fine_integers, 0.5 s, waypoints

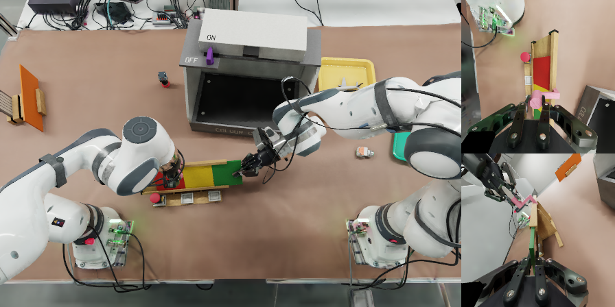R 178 3 101, -39 82 -42, 79 5 -62, 7. L 150 204 207, 0 -1 -100, 100 8 -1, 26. Camera -88 16 1042, 35 1 -94, 0 -100 -1
17846,312,10096,-16263,-11891,-2447,717,15049,20366,20743,21232,23101,-170,2640

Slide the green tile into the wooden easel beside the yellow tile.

18075,739,10033,-16101,-11788,-2569,0,15032,20263,19765,21324,23117,-118,40
